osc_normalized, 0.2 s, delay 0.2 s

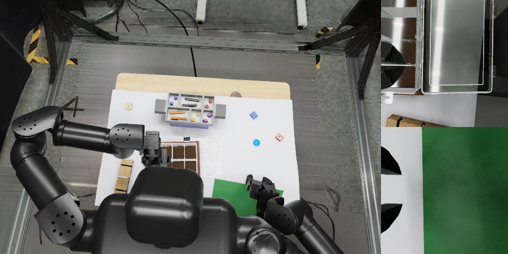R 218 -316 48, 49 -7 -87, 13 99 0, 42. L 235 69 89, -7 -1 -100, -7 100 -1, 0. Camera 11 -47 1252, 32 0 -95, 5 -100 1

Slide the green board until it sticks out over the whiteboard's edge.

[0.000, 0.000, 0.000, 0.000, 0.000, 0.000, 0.12, -0.002, 0.001, -0.010, 0.000, 0.000, 0.000, 1.00]
